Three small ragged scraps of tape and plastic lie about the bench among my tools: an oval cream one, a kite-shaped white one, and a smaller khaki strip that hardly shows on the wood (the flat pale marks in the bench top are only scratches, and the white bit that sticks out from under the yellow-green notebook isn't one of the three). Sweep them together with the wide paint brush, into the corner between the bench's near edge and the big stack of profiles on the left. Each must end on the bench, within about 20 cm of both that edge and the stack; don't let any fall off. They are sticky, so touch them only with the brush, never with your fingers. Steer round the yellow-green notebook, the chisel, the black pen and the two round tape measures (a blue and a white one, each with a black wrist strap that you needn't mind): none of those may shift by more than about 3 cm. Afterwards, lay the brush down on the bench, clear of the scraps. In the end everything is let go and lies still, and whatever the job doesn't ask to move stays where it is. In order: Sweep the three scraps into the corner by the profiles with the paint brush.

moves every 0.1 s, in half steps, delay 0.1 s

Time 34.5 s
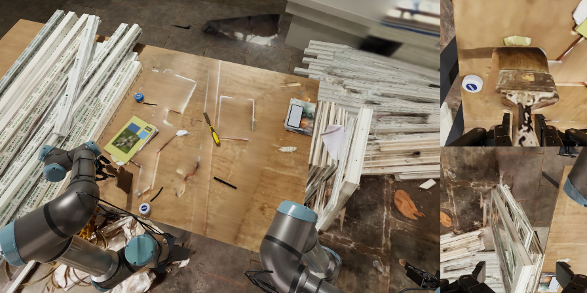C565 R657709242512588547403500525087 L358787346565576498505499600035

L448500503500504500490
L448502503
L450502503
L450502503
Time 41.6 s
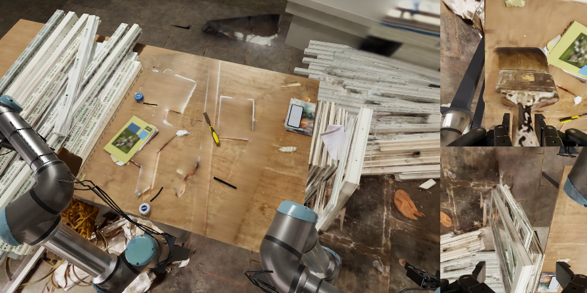C565 R657709242512588547403500525087 L304742354563577492512500599035

L526546580488488519490
L532552595486484523490
L541558610486482525490
L548564622487478529490
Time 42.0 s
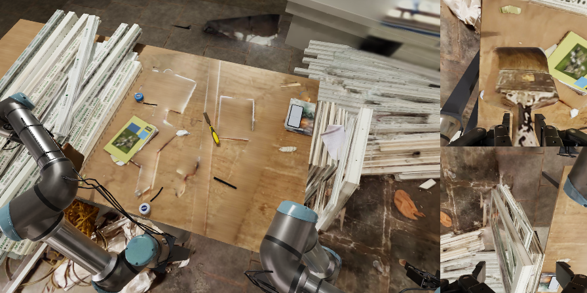C565 R657709242512588547403500525087 L306747363557581491507506600035

L560568633487476531490
L571570642489472533490
L582572651491470535490
L592572656495466535490
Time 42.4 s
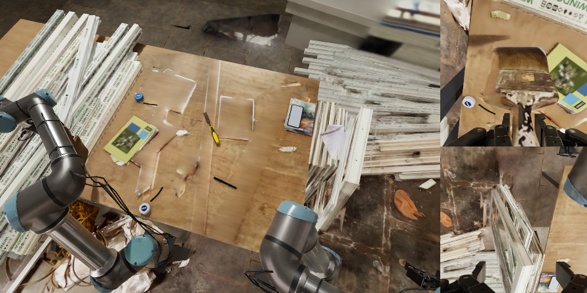C565 R657709242512588547403500525087 L313755379547588492496511599035

L605570660497462534490
L619568661501460532490
L631564662505456530490
L645560660509454527490
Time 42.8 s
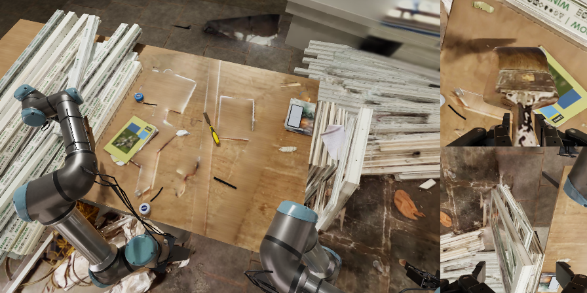C565 R657709242512588547403500525087 L325764398535594497479511597035

L656556655513452525490
L668552648516450522490
L679546641520448518490
L688540630523448512490
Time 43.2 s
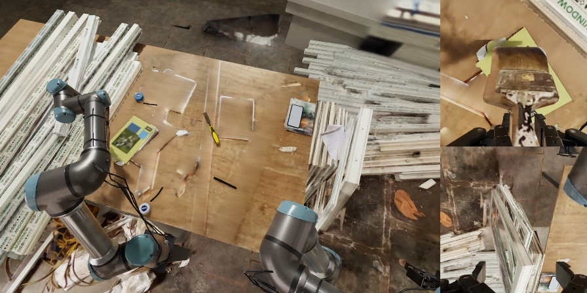C565 R657709242512588547403500525087 L343771417524597507460503592035

L695532619525448508490
L700526607526448501490
L704520594528448497490
L705514580529450491490
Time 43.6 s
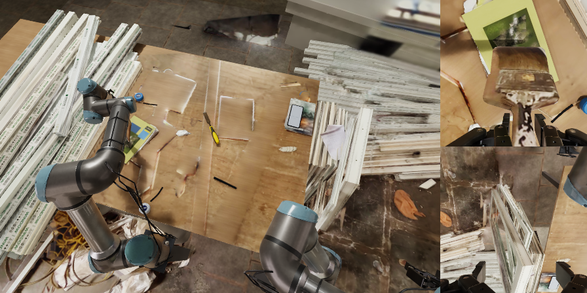C565 R657709242512588547403500525087 L366775432517596521441493580035

L704508566529452487490
L700502552528454483490
L693498541528456479490
L686494528526458477490
